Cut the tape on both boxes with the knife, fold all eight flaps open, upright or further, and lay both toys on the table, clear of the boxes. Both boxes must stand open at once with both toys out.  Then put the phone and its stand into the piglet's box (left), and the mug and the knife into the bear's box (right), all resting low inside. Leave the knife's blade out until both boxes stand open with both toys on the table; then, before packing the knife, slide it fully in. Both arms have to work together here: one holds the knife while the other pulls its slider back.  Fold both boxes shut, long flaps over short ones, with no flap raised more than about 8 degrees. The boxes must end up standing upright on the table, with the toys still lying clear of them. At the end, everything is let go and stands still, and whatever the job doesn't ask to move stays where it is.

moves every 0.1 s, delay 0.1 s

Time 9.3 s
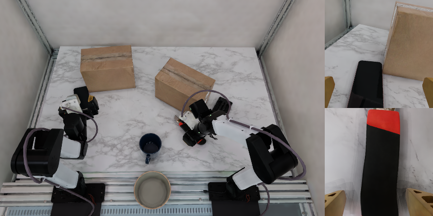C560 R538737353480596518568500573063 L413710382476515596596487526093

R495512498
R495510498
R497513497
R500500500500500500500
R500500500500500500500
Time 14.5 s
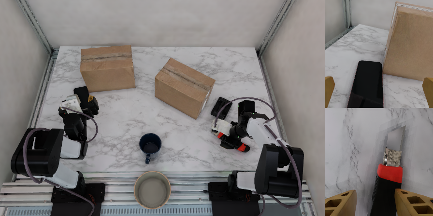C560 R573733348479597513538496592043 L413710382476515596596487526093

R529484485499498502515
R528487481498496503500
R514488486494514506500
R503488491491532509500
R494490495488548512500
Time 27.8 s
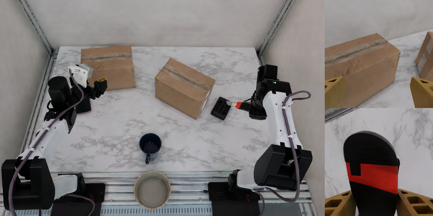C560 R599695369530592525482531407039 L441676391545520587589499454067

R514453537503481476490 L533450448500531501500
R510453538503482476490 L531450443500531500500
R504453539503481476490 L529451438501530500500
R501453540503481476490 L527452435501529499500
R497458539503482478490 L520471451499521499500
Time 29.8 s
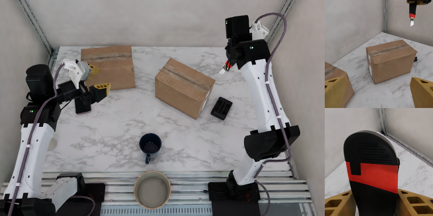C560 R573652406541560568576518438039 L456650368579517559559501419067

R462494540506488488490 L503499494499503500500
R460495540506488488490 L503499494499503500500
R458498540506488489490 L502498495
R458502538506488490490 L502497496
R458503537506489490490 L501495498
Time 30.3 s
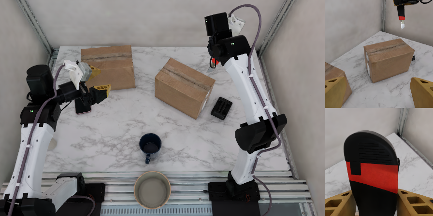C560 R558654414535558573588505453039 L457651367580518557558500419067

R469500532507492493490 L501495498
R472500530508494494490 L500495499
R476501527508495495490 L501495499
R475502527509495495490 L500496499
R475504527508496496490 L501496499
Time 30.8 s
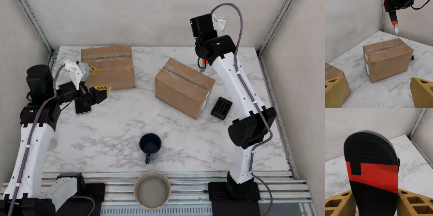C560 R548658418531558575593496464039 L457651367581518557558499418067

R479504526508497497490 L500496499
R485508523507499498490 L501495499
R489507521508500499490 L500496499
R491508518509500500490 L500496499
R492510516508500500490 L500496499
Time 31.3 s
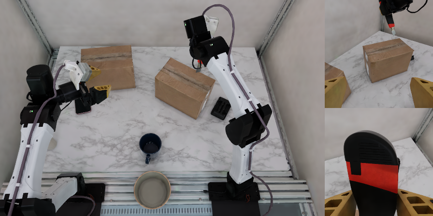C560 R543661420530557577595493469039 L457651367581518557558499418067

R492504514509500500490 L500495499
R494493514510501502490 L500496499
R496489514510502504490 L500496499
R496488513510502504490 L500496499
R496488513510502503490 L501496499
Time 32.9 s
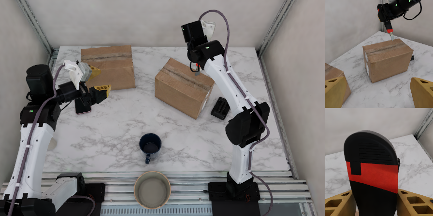C560 R543667421530558576595491469039 L457650366581518556557500418067

R497491510508501503490 L500497500
R498492509507501502490 L500497500
R498491509507501502490 L500497500
R498491508507501502490
R498491508507501502490
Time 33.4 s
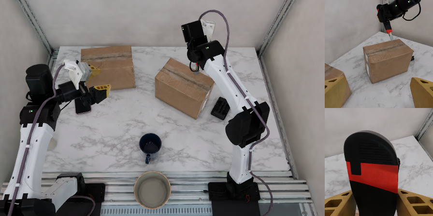C560 R542667422530557577595492469039 L457649366581517557557500418067

R498491509507501502490
R498492508507502502490
R498492508507502502490
R498492508507501502490
R498492508507501502490
R499491508507501502490
R499490508507501502490
R499490508507502502490
R498490508507501502490
R498492508508501502490
R498494509508501503490
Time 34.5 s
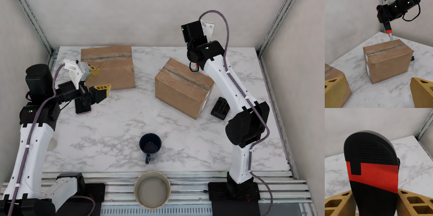C560 R542667422530557577595492469039 L457649366581517557557500418067

R499497508508502503490
R499494508509502503490
R499492508509501503490
R499490507510501503490
R499489507510501504490
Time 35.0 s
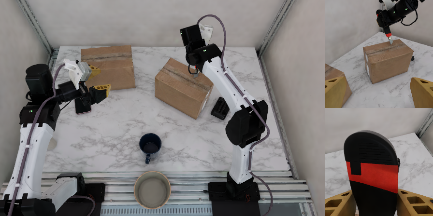C560 R542672422530558576595491469039 L457649366581517557557500418067

R499487506510501504490
R499488507510501504490
R498490507510501503490
R498490507509501503490
R498493508508501503490
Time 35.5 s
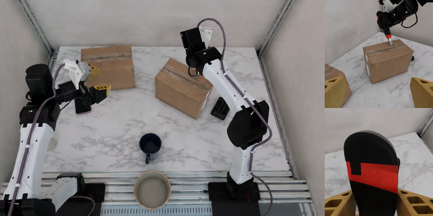C560 R542674422530557577595492469039 L457649366581517557557500418067

R498496508508501503490
R499498508508501503490
R500500500500500500490
R500500500500500500490
hold
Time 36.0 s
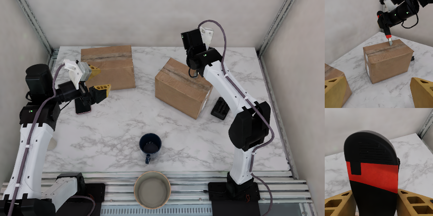C560 R543674422529555578595493469039 L457649366581517557557500418067

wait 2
R495498498502501501490
R490497495504501502490
R488498492505501502490
R486499490505501502490
R485500490505501503490
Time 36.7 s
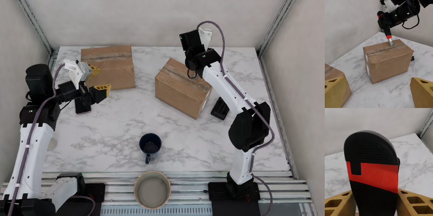C560 R541673420530555578595493469039 L457649366581517557557500418067

R486501493505502503490
R489501496505502503490
R491498497506502503490
R491497496506502504490
R489497495506501504490
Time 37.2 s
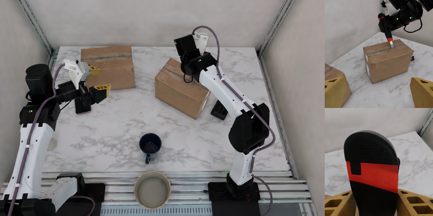C560 R538675417531554579594493468039 L457649366581517557557500418067

R490500497504500503490
R492503500502499503490
R493504501501499503490
R493504501501499503490
R493503501501499503490
R493503501501499503490
R493503501501499503490
R493503501501499503490
R493503501501499503490
R493503501501499503490
R493503501501499503490
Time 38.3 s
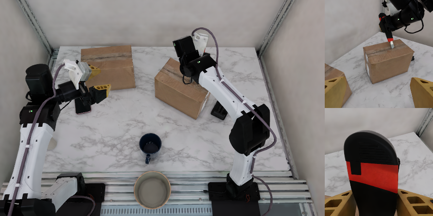C560 R538674416532553579594493467039 L457649366581517557557500418067

R493503501
R494503501
R494503501
R494503501
R494503501
R494503501
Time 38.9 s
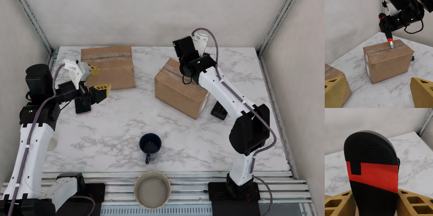C560 R538674416531553579594494467039 L457649366581517557557500418067

R495502501
R499499502
R502497503
R503497503
R504497503
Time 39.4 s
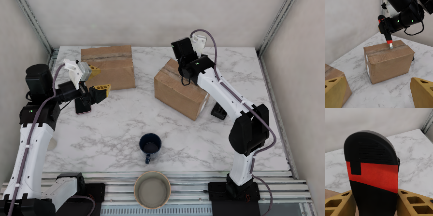C560 R535676416528554579595496469039 L457649366581517557557500418067

R504496503
R504496502
R504496503
R504496503
R504496502
R500491497502502499490
R497486491503503499490
R496482489503503499490
R500478489502503498490
R506475491502504497490
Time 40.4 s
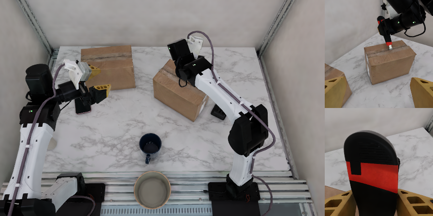C560 R531676414526554580596498471039 L457649366581517557557500418067

R510471494502505497490
R510471495502505496490
R509473495501504495490
R510475495500504495490
R510476496499504494490
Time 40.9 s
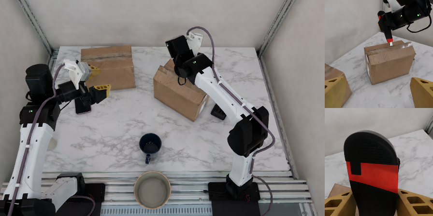C560 R530669412525554581595500470039 L457649366581517557557500418067

R512475498499504494490
R512477499498504494490
R513480500497504493490
R513482500497504492490
R518490505496503492490
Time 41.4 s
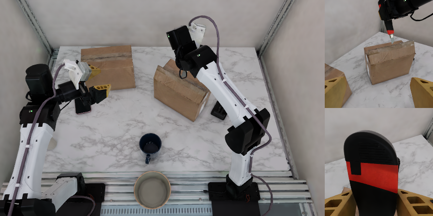C560 R530658412524552582596502470039 L457649366581517557557500418067

R523497510495502492490
R524501517496502493490
R523502521497502494490
R519501521498502494490
R516501518499501494490
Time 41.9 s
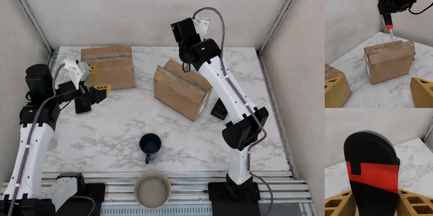C560 R533655415525553581595502469039 L457649366581517557557500418067

R514501515499501495490
R516501514499501495490
R516500515499501495490
R514499515500501496490
R512498510500502496490
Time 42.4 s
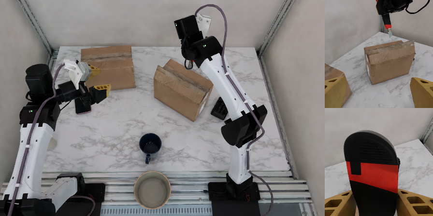C560 R535656418526554580595500470039 L457649366581517557557500418067

R510498505500502495490
R510498505500502495490
R510498505500502495490
R510498505500502495490
R510498505500502495490
R510498505500502495490
R509498505500502496490
R509499504500503496490
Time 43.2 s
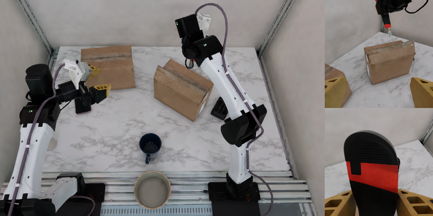C560 R535656419526553581596499470039 L457649366581517557557500418067

R508500502500503497490
R507500500500502498490
R506500500
R506500500
R506500500
R506500500
R506500500
R506500500
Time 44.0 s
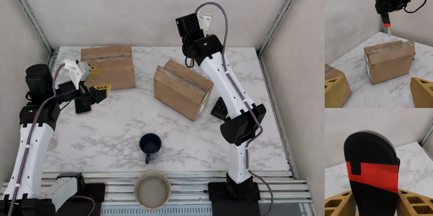C560 R536655420527553581595498470039 L457649366581517557557500418067

R504501499
R502501499
hold
hold
hold
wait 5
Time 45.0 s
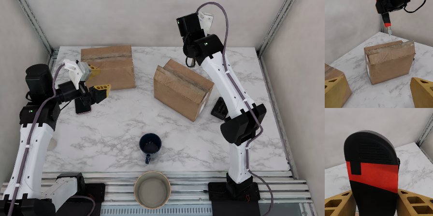C560 R538655421529552580595497468039 L457649366581517557557500418067

hold
hold
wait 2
R500503498
R499507496502500501490
R499510495503500502490
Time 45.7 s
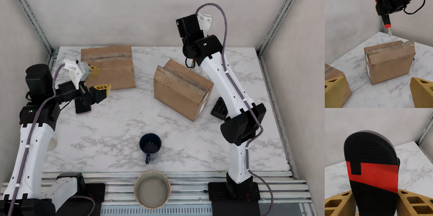C560 R538659420530554579595494468039 L457649366581517557557500418067

R499503494506500503490
R498492495509501505490
R498489496511501505490
R496489497510501505490
R494493497509501505490
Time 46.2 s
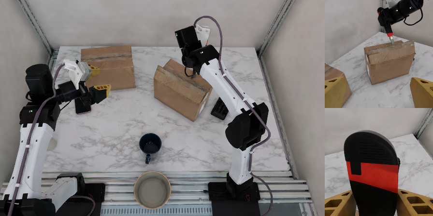C560 R539669418532555577594491468039 L457649366581517557557500418067

R492494498508500505490
R491495496508500505490
R491495495507500506490
R491493495508501506490
R490494494506500506490
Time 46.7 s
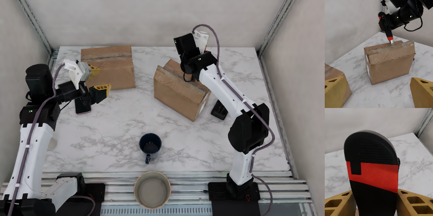C560 R539673417532553578594491467039 L457649366581517557557500418067

R489496494505500505490
R488492492503499505490
R488488489501499504490
R488485489500499504490
R489482488500499504490
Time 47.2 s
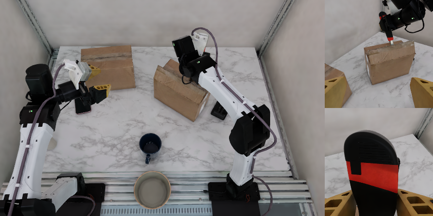C560 R538673415532551580594492467039 L457649366581517557557500418067

R490478489500500504490
R490477490500500503490
R490477488
R490480487
R490485485
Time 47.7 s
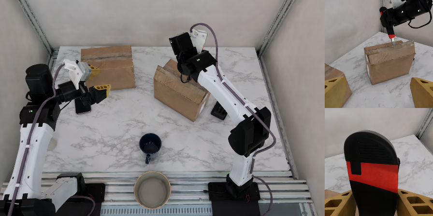C560 R534666412530552580595495468039 L457649366581517557557500418067

R489487484
R488490482
R488491481
R489496480
R490498478
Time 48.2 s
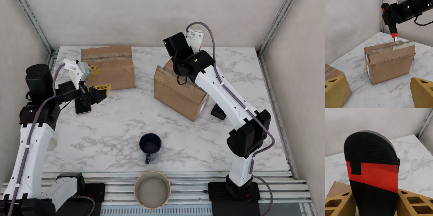C560 R530662407530552580595494468039 L457649366581517557557500418067

R490502478
R490504478
R490506480501501502490
R490505482502501504490
R492504483503501504490
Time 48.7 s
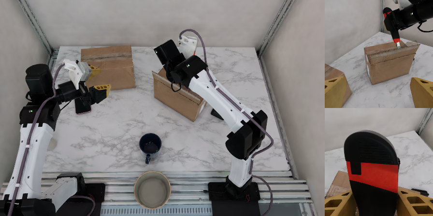C560 R526665401531552579595493468039 L457649366581517557557500418067

R493501486504501505490
R494499489504501505490
R495498491504501505490
R495499493503501505490
R495500493503501505490
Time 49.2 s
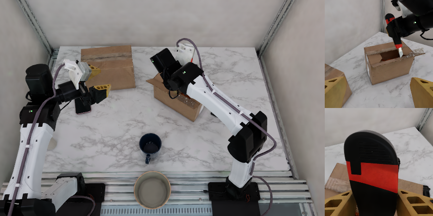C560 R524669398531552580594493468039 L457649366581517557557500418067

R495500493503501504490
R495499493503500504490
R497498494501500503490
R500497496500500503490
R500495496
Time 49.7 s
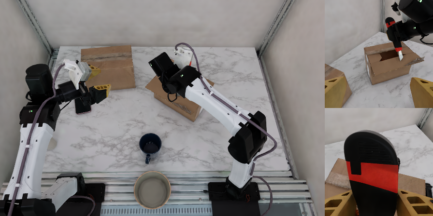C560 R523672397531552580594493468039 L457649366581517557557500418067

R500495496
R500495496
R500495496
R500495496
R500495496
R500495496
R500495496
R500495496
R500495496
R500495496
R500495496
R500496497
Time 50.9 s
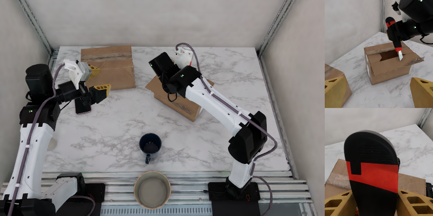C560 R523672397530552580594495467039 L457649366581517557557500418066

R500497497
R500498497
R500498497
R500498497
R500498497
R500498497
R500498498
R500498498
hold
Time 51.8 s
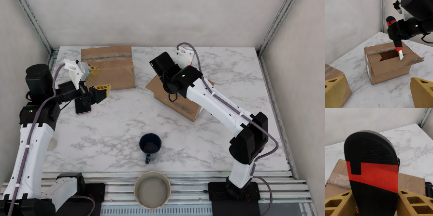C560 R524671396530553580594496467039 L457649366581517557557500418066

hold
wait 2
R503488503499499499490
R506477507497499498490
R508466510
R509465513498499497490
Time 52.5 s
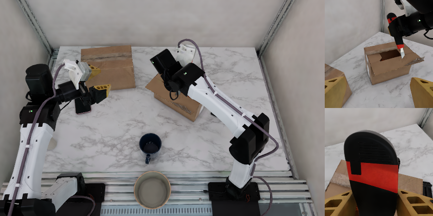C560 R524665396528553580595499468039 L457649366581517557557500418066

R504485515497492497490
R496503517496484498490
R489507518499477500490
R485494519506474504490
R482479520512472506490
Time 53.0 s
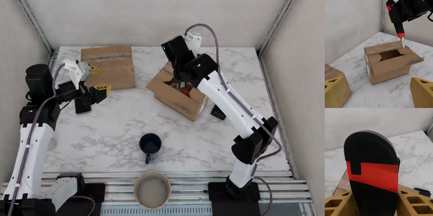C560 R526658399517555581598499479039 L457649366581517557557500418066

R478473521515471506490
R476476522516471504490
R475482521517470502490
R475486519518470500490
R475484516519471499490
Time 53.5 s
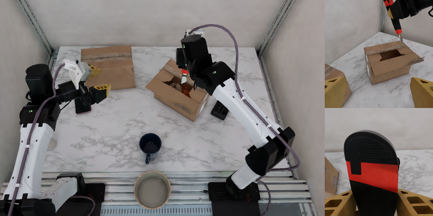C560 R523654401489548587599505510039 L457649366581517557557500418066

R475479513521471499490
R476476509523471499490
R478477505525472498490
R479478503526472498490
R478479499526472497490
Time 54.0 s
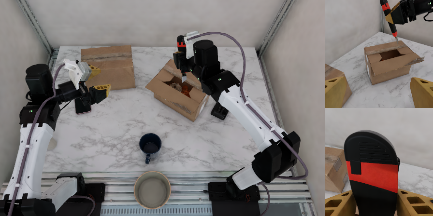C560 R519656402465538585592498539039 L457649366581517557557500418066

R479479497527472497490
R480481492528473497490
R481482489528473497490
R481483485529474496490
R482483482530474496490
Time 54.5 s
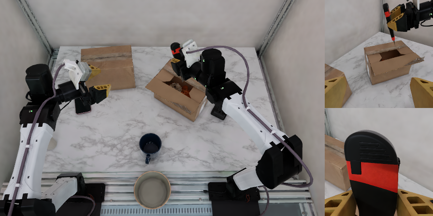C560 R514659399442526577577485562039 L457649366581517557557500418066

R483485478530474496490
R485487475530474497490
R486489472531474497490
R486491469531474497490
R487494466531475497490
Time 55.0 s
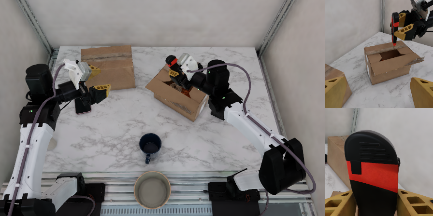C560 R510663390424516563556466576039 L457649366581517557557500418066

R488495464530475497490
R491500470527479498490
R493504477523483499490
R496508487518488500490
R498511494514492501490
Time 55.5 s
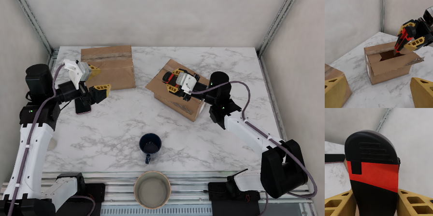C560 R507668379412508546536450578039 L457649366581517557557500418066

R501513502512494502490
R504518508509496501490
R505521511507496501490
R506521511507497500490
R506519509507496501490
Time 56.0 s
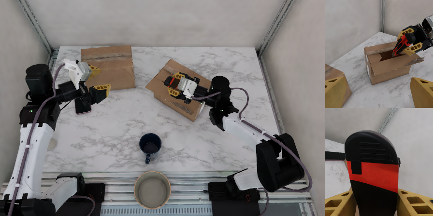C560 R509674381410505544535446577039 L457649366581517557557500418066

R505519507507496500490
R504516505507496500490
R503514504507496500490
R503513503506496501490
R503514503506497500490
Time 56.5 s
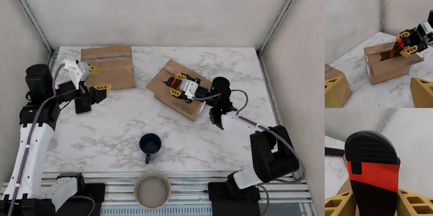C560 R510678384410504544534445576039 L457649366581517557557500418066

R504515503505497500490
R503514503505497500490
R501510502504497500490
R499507501503498500490
R499506499503498500490
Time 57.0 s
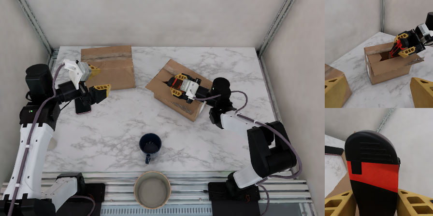C560 R511680385410503544535444576039 L457649366581517557557500418066

R499506499503498500490
R499506500503498500490
R499506500503498500490
R500506500503498500490
R500506500503498500490
R499506500503498500490
R499506499503498500490
R499506500503498500490
R500506500503498500490
R499506500503498500490
R499506500503498500490
R499506500503498500490
R500506500503498500490
R499506500503498500490
R499506499503498500490
R499506499503498500490
R499506499502498500490
R499507499502498500490
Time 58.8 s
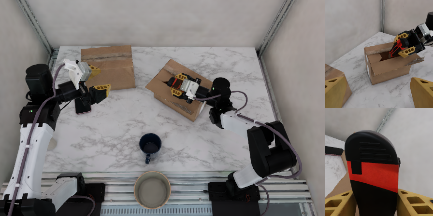C560 R511680385410503544535444575039 L457649366581517557557500418066

R499507499502498500490
R499507499502498500490
R499507499502498500490
R499507499502498500490
R499506499
R500502499
hold
R505499505
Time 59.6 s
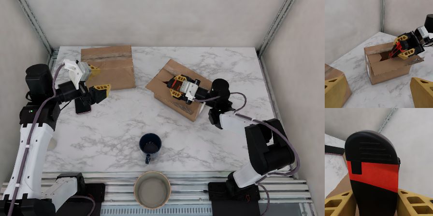C560 R511682385409503542534444576039 L457649366581517557557500418066

R510502511500499499490
R513502516
R512499518
R508489515
R505483513503499500490
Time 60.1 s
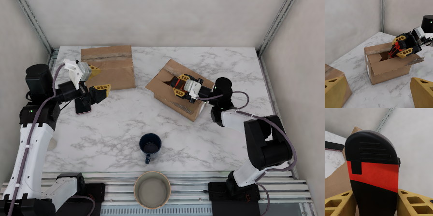C560 R515685389409504542533445576039 L457649366581517557557500418066

R504475509503499500490
R504470507
R505467508
R506463507
R508460507503502500490
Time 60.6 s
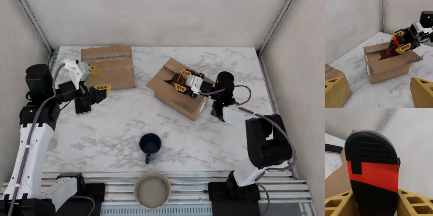C560 R515681391408503540531444577039 L457649366581517557557500418066

R509459507504502500490
R511464510501502501490
R511468512497501501490
R513472514493501502490
R513476515490501504490
